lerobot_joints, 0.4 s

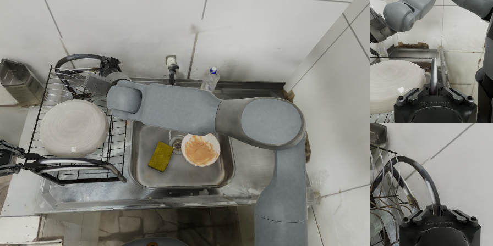R joints 44 89 -91 78 89 -27 28, 714 170 247, 85 35 -40, 52 -42 74, 13. L joints -11 4 53 -94 -68 -3 85, 351 275 246, 2 -93 -36, -100 -2 0, 14. Camera 147 -1 864, 46 -14 -88, -6 -99 12
{"right_j1.pos": 44.5, "right_j2.pos": 89.3, "right_j3.pos": -90.9, "right_j4.pos": 78.5, "right_j5.pos": 88.8, "right_j6.pos": -27.4, "right_j7.pos": 28.5, "right_grip.pos": 13, "left_j1.pos": -11.3, "left_j2.pos": 4.4, "left_j3.pos": 53.5, "left_j4.pos": -94.3, "left_j5.pos": -68.1, "left_j6.pos": -2.5, "left_j7.pos": 85.2, "left_grip.pos": 14}

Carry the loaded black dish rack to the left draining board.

{"right_j1.pos": 44.2, "right_j2.pos": 87.7, "right_j3.pos": -91.3, "right_j4.pos": 80.7, "right_j5.pos": 88.7, "right_j6.pos": -27.1, "right_j7.pos": 29.1, "right_grip.pos": 0, "left_j1.pos": -10.7, "left_j2.pos": 4.9, "left_j3.pos": 54.1, "left_j4.pos": -96.6, "left_j5.pos": -67.9, "left_j6.pos": -2.9, "left_j7.pos": 83.5, "left_grip.pos": 0}
